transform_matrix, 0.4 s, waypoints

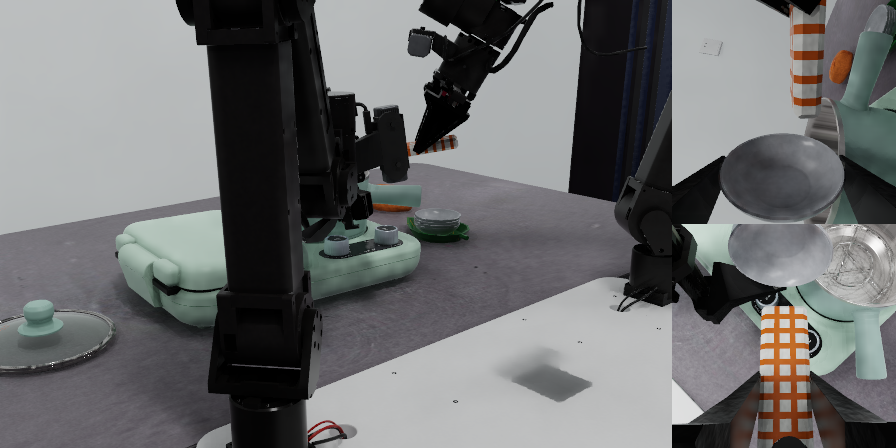R 218 -87 204, 35 33 -87, 70 -71 1, 33. L 285 -11 193, 69 -72 -2, -14 -11 -98, 78. Camera -440 593 361, 75 -61 -27, -63 -78 0
right matrix: 0.621 0.702 0.350 0.218 0.617 -0.713 0.335 -0.087 0.484 0.008 -0.875 0.204; gripper: 0.033
left matrix: -0.707 -0.139 0.693 0.285 -0.685 -0.106 -0.720 -0.011 0.174 -0.985 -0.021 0.193; gripper: 0.078

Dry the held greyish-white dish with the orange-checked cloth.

right matrix: 0.624 0.694 0.360 0.222 0.604 -0.720 0.341 -0.077 0.496 0.005 -0.869 0.209; gripper: 0.021
left matrix: -0.706 -0.139 0.695 0.284 -0.687 -0.104 -0.719 -0.011 0.172 -0.985 -0.022 0.192; gripper: 0.065
